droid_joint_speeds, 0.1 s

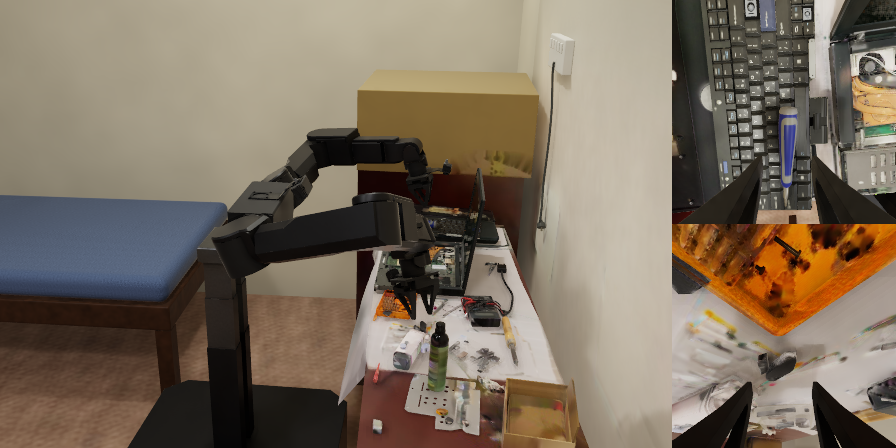R joints -112 25 119 -101 -73 54 71, 519 -140 39, 22 -27 -94, 78 62 1, 46. L joints 123 -77 -114 101 95 14 -82, 523 441 130, 28 -1 -96, -15 -99 -4, 37. Torso joints 200. Base. Camera 501 -1645 807, -12 93 -34, 99 12 0

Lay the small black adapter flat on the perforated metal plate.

[0.12, 0.02, 0.00, 0.00, 0.12, -0.01, 0.00, 0.53, 0.00, 0.00, 0.00, 0.00, 0.00, 0.00, 0.00, 0.62, 0.000, 0.000, 0.000, 0.00]
